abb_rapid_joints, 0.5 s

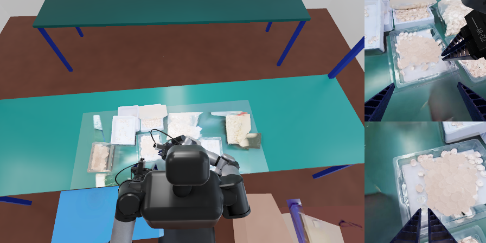R joints -46 -14 53 -81 -54 52 -119, 339 162 52, 9 70 -71, 99 -11 1, 13. L joints 49 18 -11 -142 11 27 93, 250 225 110, 82 -12 -56, -15 -99 -1, 103. Camera -128 -11 1390, 47 0 -88, -2 -100 -1
T_ROB_R: MoveAbsJ [-45.8,-14.5,52.6,-81.3,-54.3,51.6,-119.4], vmax, fine, tool0;
T_ROB_R: g_MoveTo 12.7;
T_ROB_L: MoveAbsJ [49.3,18.3,-10.9,-141.7,10.6,27.2,92.7], vmax, fine, tool0;
T_ROB_L: g_MoveTo 103.4;

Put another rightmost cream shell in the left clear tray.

T_ROB_R: MoveAbsJ [-45.6,-13.5,53.0,-78.2,-55.1,50.0,-121.3], vmax, fine, tool0;
T_ROB_R: g_MoveTo 9.9;
